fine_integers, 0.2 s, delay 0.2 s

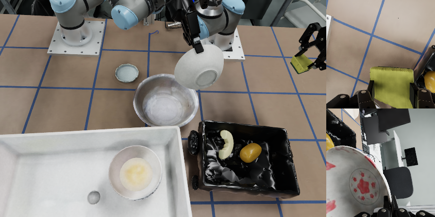R 431 148 377, 89 35 -31, 36 -10 93, 6. L 430 477 340, -10 -14 -99, 92 37 -15, 47. Camera 870 18 798, -50 6 -86, 1 100 6
43086,14803,37653,14211,16461,13988,601,42990,47739,34030,-17335,-25946,2666,4688

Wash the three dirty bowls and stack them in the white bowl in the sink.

43082,14819,37669,14208,16459,13988,0,43550,50694,36729,-17931,-25783,42,708
